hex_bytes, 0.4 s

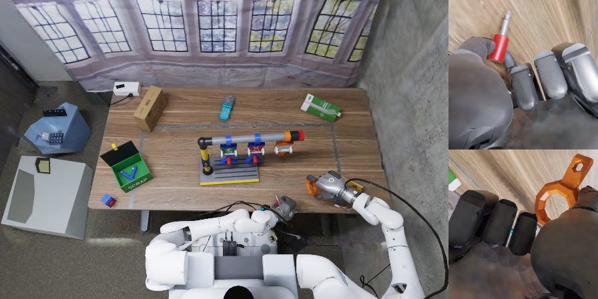R 383 1262 407, -14 97 19, 29 23 -93, 68, tips -62 -120 240, -62 -205 240, -21 -141 139, -5 -146 136, 10 -155 126. L 238 1376 360, -15 71 69, 98 1 21, 15, tips -42 151 224, -44 176 225, -19 148 133, 3 148 132, 18 157 122. Camera 1387, -2 90 43, 100 2 0

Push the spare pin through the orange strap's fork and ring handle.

800800800800800800BC98008008008008008008008008008008008008008008008A180777E7F28097F5FFF800800800800800800800800800800800800800800800
